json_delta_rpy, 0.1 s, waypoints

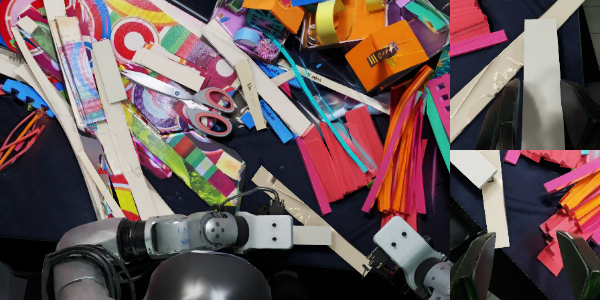R 163 -245 84, 32 33 -89, 76 -64 4, 50. L 167 -96 27, 9 -77 -63, -99 -10 -2, 32. Camera 114 2 965, 19 2 -98, 13 -99 0

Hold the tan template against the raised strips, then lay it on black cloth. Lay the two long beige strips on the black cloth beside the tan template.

{"right": {"position": {"x": 20.7, "y": -12.7, "z": 20.8}, "rotation": {"roll": 6.9, "pitch": -3.1, "yaw": -3.3}, "grip": 0.62}, "left": {"position": {"x": -1.7, "y": -7.9, "z": -8.7}, "rotation": {"roll": -0.5, "pitch": 0.1, "yaw": -0.2}, "grip": 0.31}}
